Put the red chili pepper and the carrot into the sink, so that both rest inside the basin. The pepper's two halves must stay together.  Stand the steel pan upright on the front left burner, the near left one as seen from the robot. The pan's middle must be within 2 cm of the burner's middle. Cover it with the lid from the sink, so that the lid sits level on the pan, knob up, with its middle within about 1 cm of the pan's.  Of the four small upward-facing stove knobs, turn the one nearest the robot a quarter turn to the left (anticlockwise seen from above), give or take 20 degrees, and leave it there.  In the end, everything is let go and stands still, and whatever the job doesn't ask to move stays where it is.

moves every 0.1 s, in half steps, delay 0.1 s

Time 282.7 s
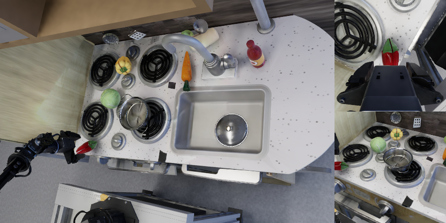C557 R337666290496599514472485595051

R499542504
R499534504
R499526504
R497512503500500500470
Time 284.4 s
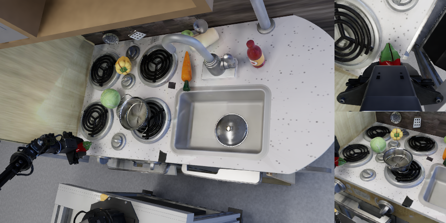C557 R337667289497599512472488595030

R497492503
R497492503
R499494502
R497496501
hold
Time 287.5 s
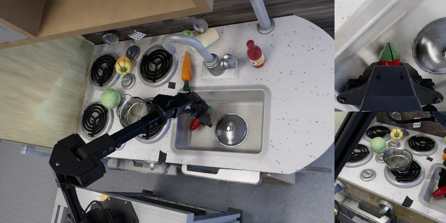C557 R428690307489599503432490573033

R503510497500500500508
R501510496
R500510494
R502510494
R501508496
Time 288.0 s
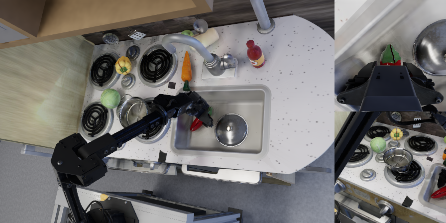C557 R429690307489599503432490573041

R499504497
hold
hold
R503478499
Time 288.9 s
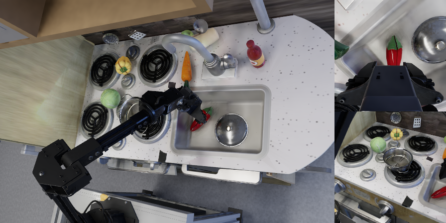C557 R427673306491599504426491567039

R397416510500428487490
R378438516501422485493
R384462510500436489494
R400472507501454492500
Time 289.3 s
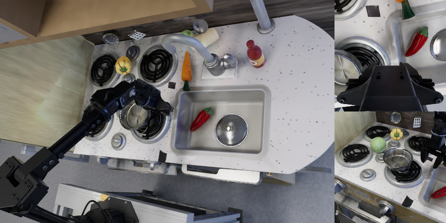C557 R408662308497600501404497528029

R436496501499474496500
R464518500501488498500
R486514497
R493504495
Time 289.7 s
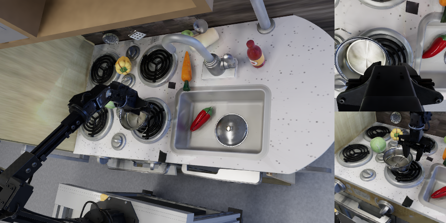C557 R397661309500600501401499512027

R496500499
R496498499
R496498499
R496500499
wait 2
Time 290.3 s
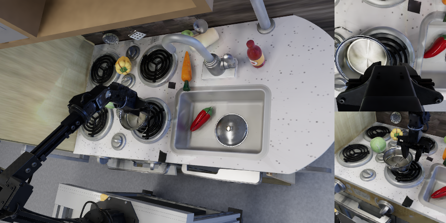C557 R397662309500600501401499511027

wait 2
R500518500
R500534500
R499538497
R497538497
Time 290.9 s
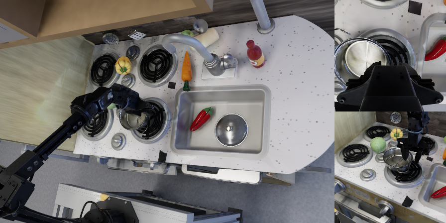C557 R397665309500600502401500511027

R498522499497500501473
R501510498497500501473
R501504498498502499487
R500502500498502499492
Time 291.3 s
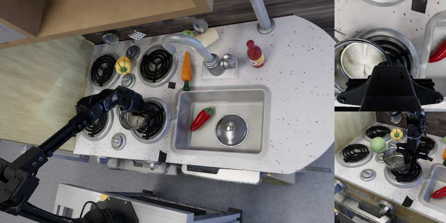C557 R396668309500600501401500511008

R500502500498500499493
R501504498498500499492
R502482501
R501460503
R501452503
R502452505
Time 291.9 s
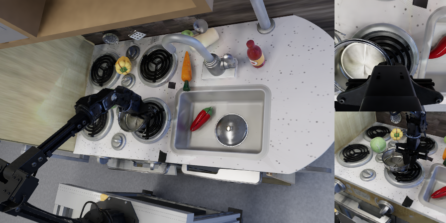C557 R396666307499600497400500510008

R502464507
R502480505
R502488505
R502488505
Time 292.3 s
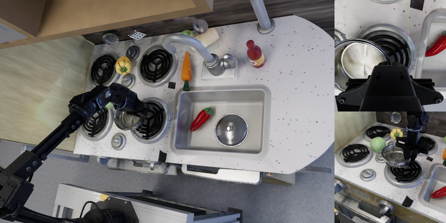C557 R396662308500600498400500510008

R503488503
R501490503
R501492503
R501494503
hold
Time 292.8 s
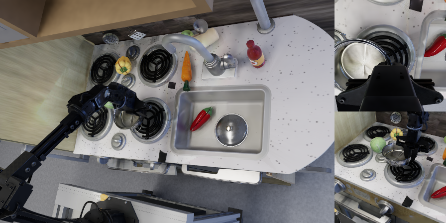C557 R396661308500600499400500510008

hold
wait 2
R486492493502502501493
R471486486502504501493
R432486476500522500493
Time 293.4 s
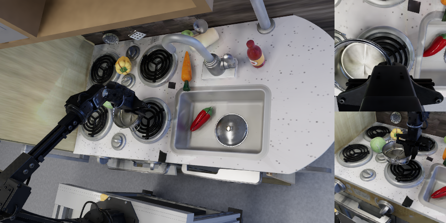C557 R395659308501600501401501513008

R399494469497538501493
R375496471499550502493
R365498474500562500493
R360502489500562500493
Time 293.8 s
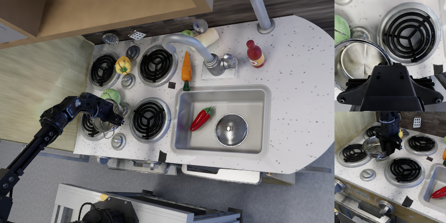C557 R373657302501600499416502554008

R359506503502562501493
R387526509500540500493
R412544514499518502493
R452556504497508501493
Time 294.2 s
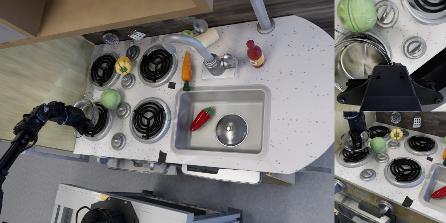C557 R352659303502600500439501579008

R478554496
R493544495
R498536493
R498524493498500499519
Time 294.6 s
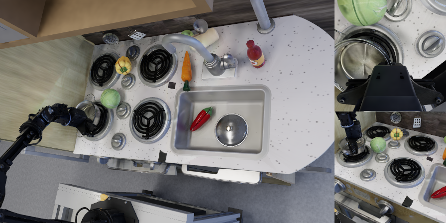C557 R348666305501600502440499580008

R498514495498500499519
R498510495498500499513
R498510493
R498510495
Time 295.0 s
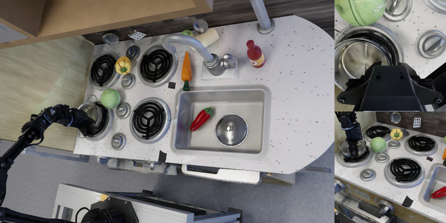C557 R348667305501600502441499580025

R498510495
R499508496
R499506496
R499504497
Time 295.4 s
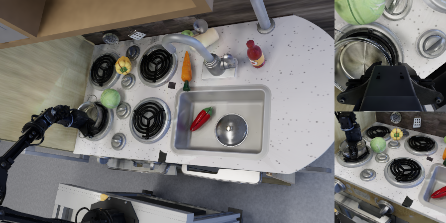C557 R347668304501600501440500580025

hold
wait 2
R499474502
R500448506
R514442496501510503500
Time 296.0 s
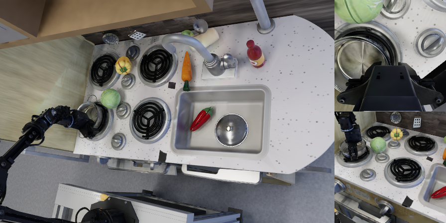C557 R348668303502600498440503580025

R527442490506520502500
R552472474502558501500
R570498463502592501500
R575522463500598500500
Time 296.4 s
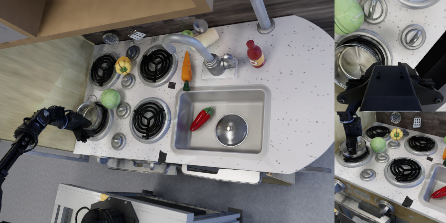C557 R353661299502600499466502594025

R567534466502594501500
R544548477502556501500
R523552489502522501500
R508542494499510502500
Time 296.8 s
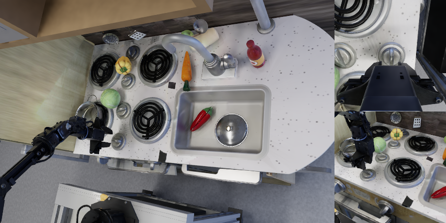C557 R364668294502600501515498599025

R506532494497506501500
R504514499
R504504499
R504500501
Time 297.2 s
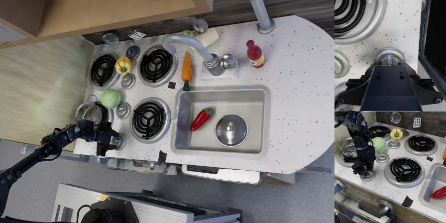C557 R364673293501600501518499598025

R504500501
hold
hold
hold
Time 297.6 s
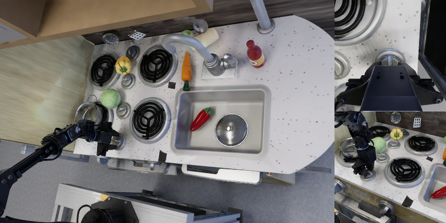C557 R364673293501600501519499598025

hold
R500500500500500500475
R500500500500500500475
R500500500500500500488
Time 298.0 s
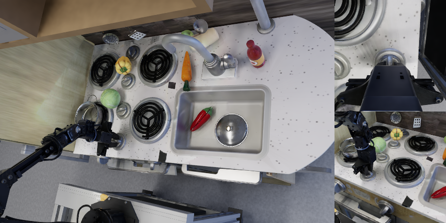C557 R365673293501600501519499598009

R501500498498498499492
R501500498498500499492
R500500500500500500492
R499498502500476500492
R500498500498452499492
R499498502500424500492
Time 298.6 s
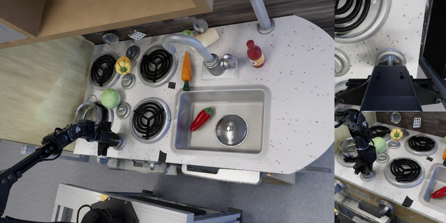C557 R365673293501600501508499600009

R500500500500404500492
R500500500500398500492
R500500500498396499492
R499500502498396499492
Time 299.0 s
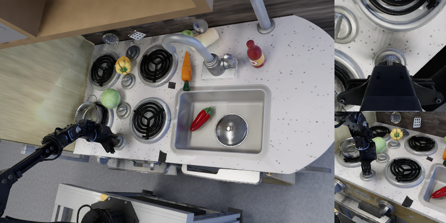C557 R364673293500600501432499573009

R498498499501394498492
R498500499500416500492
R498500499498438499492
R497498501498468499518
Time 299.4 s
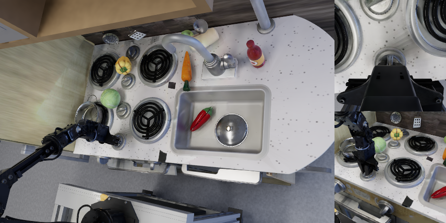C557 R364673293500600501402500519009

R497500501498492499518
R497498501500496500513
R497498501
hold
